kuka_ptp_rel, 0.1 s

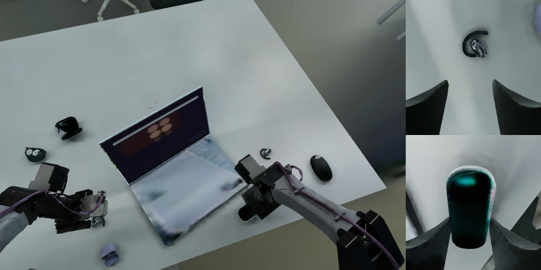R joints 38 109 75 -59 10 91, 257 -193 32, 6 -17 -98, -80 -60 5, 46. L joints -8 73 47 -58 19 72, 200 346 74, 6 -34 -94, -99 -17 0, 55. Camera 64 -19 895, 47 0 -88, 4 -100 1

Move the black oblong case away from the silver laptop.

R: PTP_REL {A1 -2.74, A2 -0.50, A3 -0.70, A4 0.66, A5 -0.03, A6 -2.64}
R: GRIP(39.4)
L: GRIP(55.2)
